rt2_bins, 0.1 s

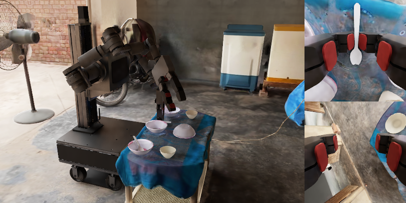R 585 -280 339, 53 -48 -70, -54 44 -72, 106. L 349 155 9, 0 0 -100, -10 100 0, 12. Camera 941 -1677 878, -32 88 -34, 94 34 0

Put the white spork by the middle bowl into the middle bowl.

0 128 128 128 128 128 128 0 128 128 128 128 128 128 255
